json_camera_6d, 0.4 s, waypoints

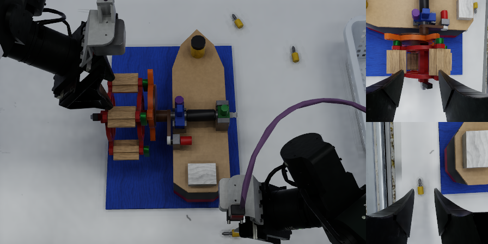R 91 159 760, -77 22 60, 1 -93 36, 30. L -117 -53 736, 77 28 57, 2 89 -46, 49. Camera 860, 1 -37 -93
{"right": {"position": [0.091, 0.159, 0.760], "rotation": [-0.643, -0.276, -0.714, 0.007, -0.935, 0.355], "gripper": 0.030}, "left": {"position": [-0.117, -0.053, 0.736], "rotation": [0.635, -0.372, -0.678, 0.022, 0.885, -0.465], "gripper": 0.049}}

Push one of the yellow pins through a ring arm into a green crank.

{"right": {"position": [0.117, 0.182, 0.790], "rotation": [-0.701, -0.222, -0.678, -0.074, -0.923, 0.378], "gripper": 0.030}, "left": {"position": [-0.116, -0.054, 0.735], "rotation": [0.639, -0.371, -0.674, 0.018, 0.883, -0.470], "gripper": 0.050}}
